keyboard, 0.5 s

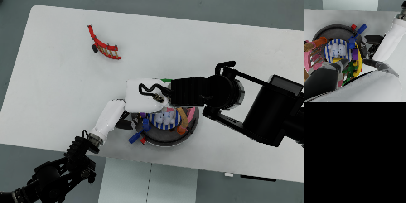R -34 605 157, -3 99 -12, -99 -2 10, 27, tips -25 135 201, -32 179 214, -39 127 163, -60 130 156, -82 134 150. L -52 752 188, 89 44 10, -1 -22 98, 0, tips 29 123 188, 30 160 196, 37 127 148, 58 132 142, 80 136 135. Camera 773, -1 96 29, 100 1 0

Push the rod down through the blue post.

R> d19 r75 w10 k11 e8 j8 z12 thumb 0 -1 1 index 0 4 0
